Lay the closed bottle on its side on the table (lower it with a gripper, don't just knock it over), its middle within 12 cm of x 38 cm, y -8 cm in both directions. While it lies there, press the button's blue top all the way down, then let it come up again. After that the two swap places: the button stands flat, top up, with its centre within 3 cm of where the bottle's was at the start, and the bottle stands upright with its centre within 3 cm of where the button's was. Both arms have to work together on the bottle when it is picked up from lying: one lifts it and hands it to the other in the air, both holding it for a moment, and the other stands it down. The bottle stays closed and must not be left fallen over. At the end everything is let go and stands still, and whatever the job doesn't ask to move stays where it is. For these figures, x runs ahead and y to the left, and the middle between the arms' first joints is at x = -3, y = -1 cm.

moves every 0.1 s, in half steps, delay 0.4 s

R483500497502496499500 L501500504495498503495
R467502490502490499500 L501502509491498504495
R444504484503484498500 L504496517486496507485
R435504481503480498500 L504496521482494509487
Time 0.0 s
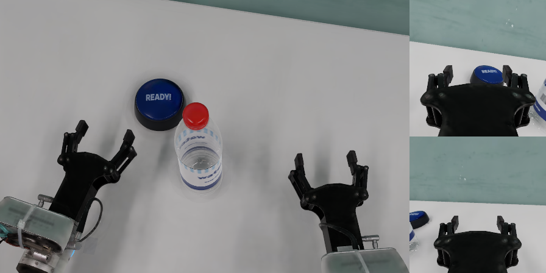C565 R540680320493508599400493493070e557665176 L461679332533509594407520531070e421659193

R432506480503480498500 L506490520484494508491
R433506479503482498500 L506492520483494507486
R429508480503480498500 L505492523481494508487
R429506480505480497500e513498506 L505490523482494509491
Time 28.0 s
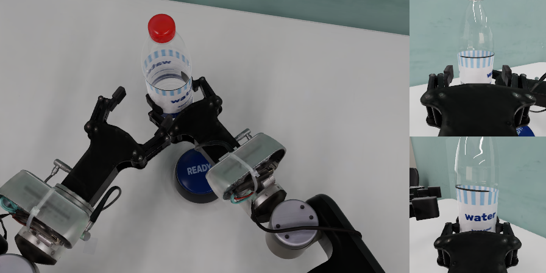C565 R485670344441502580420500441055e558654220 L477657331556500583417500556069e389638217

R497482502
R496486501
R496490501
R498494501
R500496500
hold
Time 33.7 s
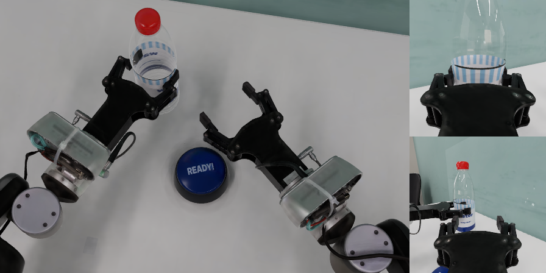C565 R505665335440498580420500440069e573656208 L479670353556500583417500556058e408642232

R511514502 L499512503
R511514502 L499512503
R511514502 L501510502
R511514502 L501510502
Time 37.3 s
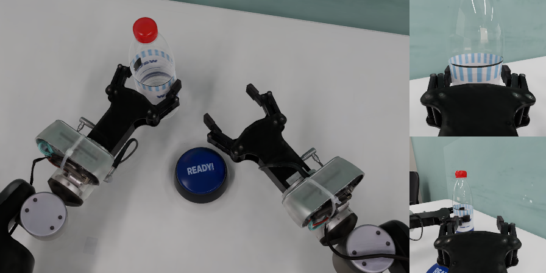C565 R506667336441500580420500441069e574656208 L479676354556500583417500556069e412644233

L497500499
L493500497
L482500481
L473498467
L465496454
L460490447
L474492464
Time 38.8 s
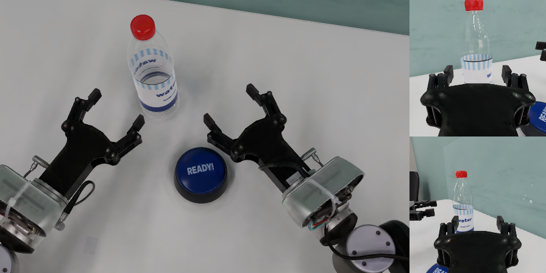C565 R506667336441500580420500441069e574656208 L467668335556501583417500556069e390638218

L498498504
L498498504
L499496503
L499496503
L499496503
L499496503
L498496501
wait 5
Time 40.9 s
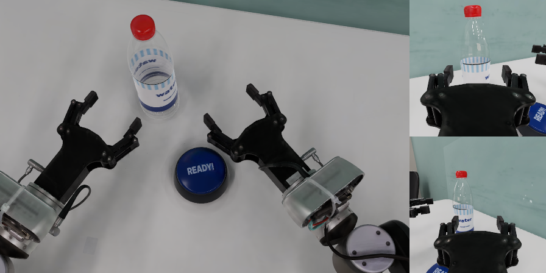C565 R506667336441500580420500441069e574656208 L466666334556500583417500556069e389637217

done
